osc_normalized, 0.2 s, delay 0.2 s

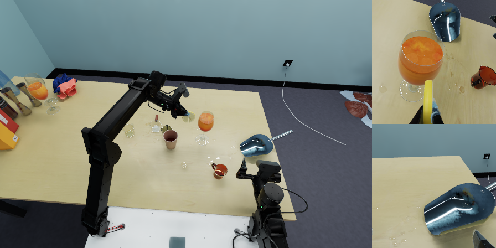R 244 -311 126, 99 -5 -11, -6 -99 -10, 88. L 411 -15 230, 2 -81 -58, -96 -18 23, 7. Camera -118 -10 796, 64 -1 -77, 3 -100 3

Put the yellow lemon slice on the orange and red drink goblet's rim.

[0.000, 0.000, 0.000, 0.000, 0.000, 0.000, -1.00, 0.024, -0.072, 0.031, -0.004, -0.004, 0.042, 0.92]
